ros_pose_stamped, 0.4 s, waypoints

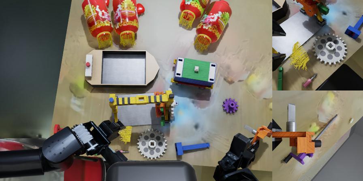R 209 -439 77, 49 -75 -44, -59 -66 46, 10. L 255 86 138, 23 -43 -87, -64 61 -47, 34. Camera 155 20 1162, 24 0 -97, 0 -100 0
right_pose: {position: {x: 0.2091, y: -0.4395, z: 0.0772}, orientation: {x: 0.829, y: -0.188, z: 0.381, w: 0.364}}
right_gripper: {position: 0.0102}
left_pose: {position: {x: 0.2555, y: 0.0859, z: 0.1379}, orientation: {x: -0.362, y: 0.898, z: -0.249, w: 0.027}}
left_gripper: {position: 0.0344}

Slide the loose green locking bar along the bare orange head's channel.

right_gripper: {position: 0.0000}
left_pose: {position: {x: 0.2297, y: 0.1410, z: 0.1240}, orientation: {x: -0.557, y: 0.777, z: -0.288, w: -0.058}}
left_gripper: {position: 0.0339}
